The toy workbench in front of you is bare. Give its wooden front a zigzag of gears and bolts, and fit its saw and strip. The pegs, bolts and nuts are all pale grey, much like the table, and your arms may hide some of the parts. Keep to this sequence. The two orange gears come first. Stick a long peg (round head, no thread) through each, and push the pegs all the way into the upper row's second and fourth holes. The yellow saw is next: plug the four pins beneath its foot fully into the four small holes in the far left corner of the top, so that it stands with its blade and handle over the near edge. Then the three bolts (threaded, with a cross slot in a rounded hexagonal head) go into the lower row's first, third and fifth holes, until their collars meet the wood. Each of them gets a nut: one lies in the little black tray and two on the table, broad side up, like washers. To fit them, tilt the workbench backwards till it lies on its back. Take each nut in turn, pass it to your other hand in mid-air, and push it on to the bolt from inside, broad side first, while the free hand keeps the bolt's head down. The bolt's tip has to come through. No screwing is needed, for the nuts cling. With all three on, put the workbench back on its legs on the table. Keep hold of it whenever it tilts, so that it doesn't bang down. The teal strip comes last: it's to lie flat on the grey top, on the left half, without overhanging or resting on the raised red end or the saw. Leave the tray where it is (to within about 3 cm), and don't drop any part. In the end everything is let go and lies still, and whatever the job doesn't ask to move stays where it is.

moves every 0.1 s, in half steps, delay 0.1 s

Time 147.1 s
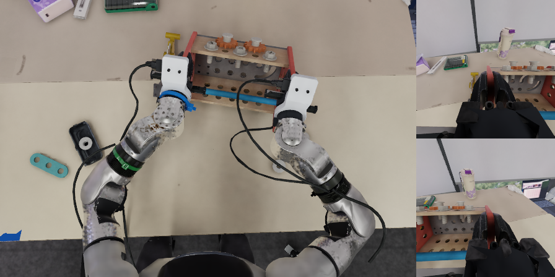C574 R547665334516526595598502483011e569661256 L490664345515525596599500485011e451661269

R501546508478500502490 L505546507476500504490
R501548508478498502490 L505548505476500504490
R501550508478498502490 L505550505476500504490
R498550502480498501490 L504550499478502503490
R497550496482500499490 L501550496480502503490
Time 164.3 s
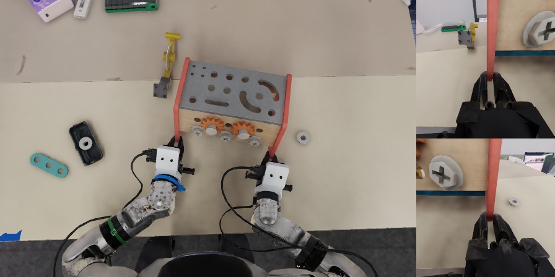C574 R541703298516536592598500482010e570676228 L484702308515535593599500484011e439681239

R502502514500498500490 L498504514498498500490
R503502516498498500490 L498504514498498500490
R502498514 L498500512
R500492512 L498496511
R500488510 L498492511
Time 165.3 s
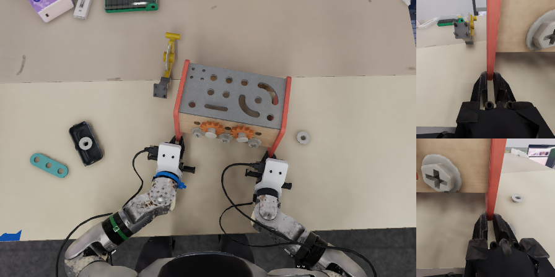C574 R541706299516541590598500483010e569676229 L484705309515539591599501484011e440681240

R501488508506500499490 L499490506
R501488506 L499490506
R501490506 L501490504
R501490506 L501492504
R501492504 L501492504
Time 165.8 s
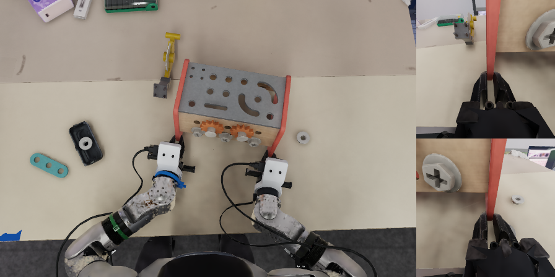C574 R541705299516540590599499483011e569676229 L484705309515539591599501484011e440681240

R501494504 L501492504
R500494502 L500492502
R500496502 L500494502
L500494502
L500496502
L500496502
L500496502
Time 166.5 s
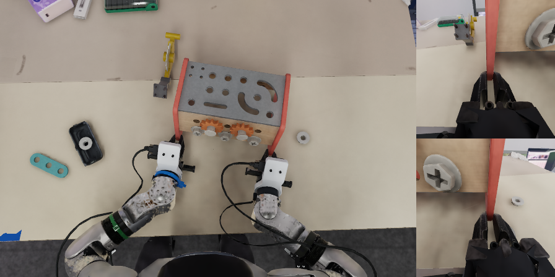C574 R541705300516539591599499483010e569676229 L484704310515538591599501484011e440681240

hold
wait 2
R500506498502500500490 L500504500502500500490
R500512498506500499490 L500510498506500499490
R500516498506500499490 L500514498506500499490
R501518496 L501518496
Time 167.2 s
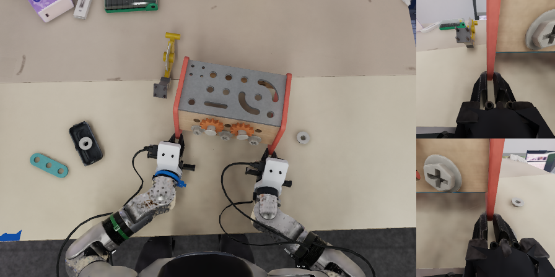C574 R541705300516536592599500483010e569677229 L484704310514535593599500484011e440682240

R501516496502500498490 L501516496502502500490
R499514496 L501516496
R499516496502500498490 L501516494
R501514496 L501514494
R501514494 L501516494
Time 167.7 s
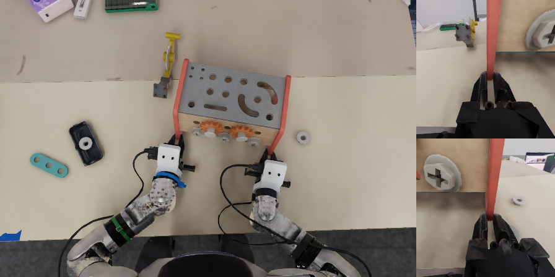C574 R541707300516533593599500483010e568678228 L484706310515533593599501484011e441682239

R501510494 L503514493
R501510496 L501512496
R499510496 L501510494
R499510496 L501510494
R499508494 L501510494
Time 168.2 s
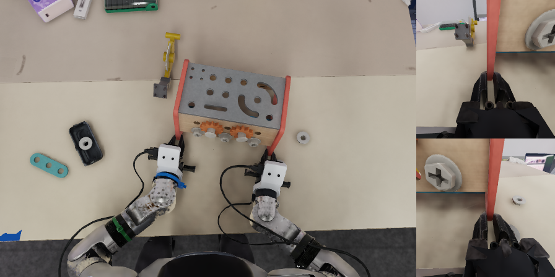C574 R541707300516532593598500483010e567678228 L484706310515532593599501484011e441682239

R499508496 L501510494
R499508496 L501510494
R499508496 L501510496
R499506496 L501508496
R499506496 L501508496
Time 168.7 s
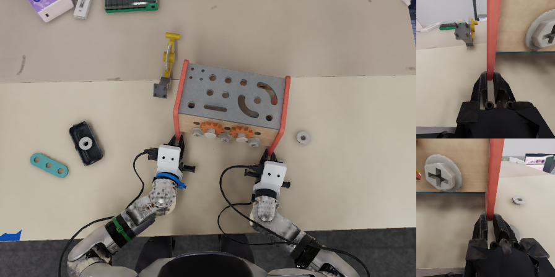C574 R541707300516532593598500483010e567678228 L484706310515532593599500484011e441682238

R499506496 L501508496
R499506496 L499508496
R499506496 L499506496
R499506496 L500506498
R500504498 L500506498
R500504498 L500506498
R500504498 L500506498
L500504498
L500504498
L500504498
L500504498
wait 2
L500502498500500500540
L500502500500500500540
L499494504504498497534
L499486508506498497514
L501488506
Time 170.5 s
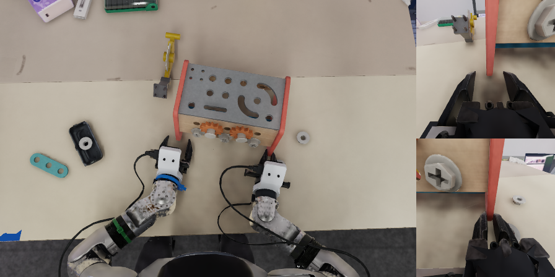C574 R541707300516533593598500483010e567678228 L484708309515535593599501484053e441683238

L499490506
L501492504
L500494502
hold
hold
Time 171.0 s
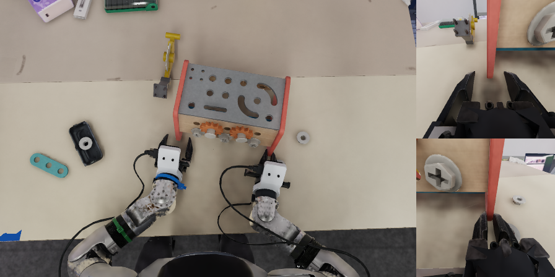C574 R541707300516533593598500483010e567678228 L484707309515533593599500484053e440682237

L497488480
L492480461
L483468454496494490500
L478462461491488479500
L474462480485482468500
L470468493482478464500
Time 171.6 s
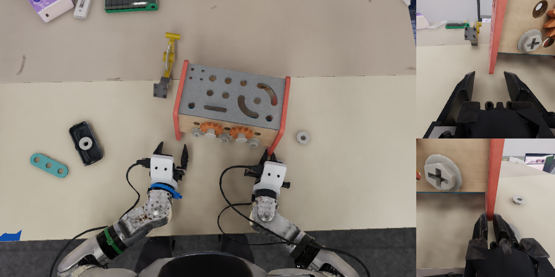C574 R541707300516533593598500483010e567678228 L481701303513534593599493489053e437681233

L469474499480476465500
L467478499480476465500
L470478501480476465500
L470480503480476463500
L473482506480476463500
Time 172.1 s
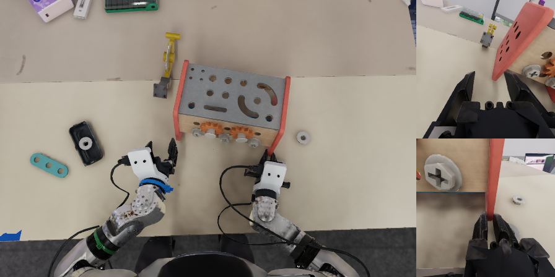C574 R541707300516533593598500483010e567678228 L474693304505543590593465512053e436680233

L478482512482476462500
L482486517482476462500
L485490519480478463500
L486498525480476463500
L488504528478476463500
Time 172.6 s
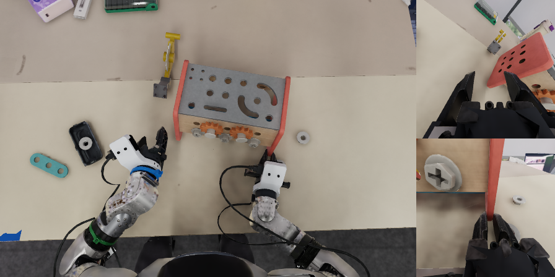C574 R541707300516533593598500483010e567678228 L470688308503552585576443532053e439681237

L491508534478476463500
L494510535478476463500
L496514541480476463500e544510535
L501518544480476463500e551510538
L504520548478476465500
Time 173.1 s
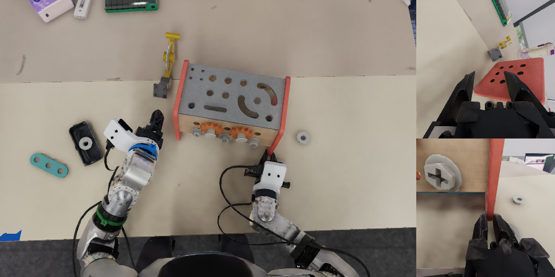C574 R541707300516533593598500483010e567678228 L471688317505561579549429551053e446682245

L502518548478478467500
L501518530484484476500
L502518524487486480500
L506512523489490482500e536498521
L510508527489490482500e540496524
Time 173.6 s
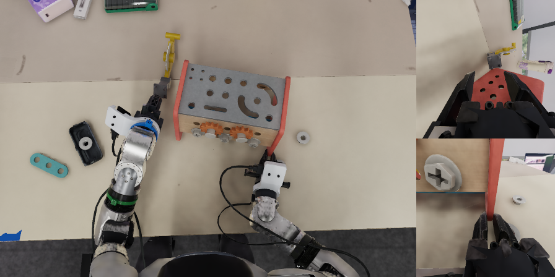C574 R541707300516533593598500483010e567678228 L471690324507567574529428563053e453682251

L503510522490492487500
L498508514493494495500
L504506512495496493500
L508504513497496492500
L509502517496496490500e527494514
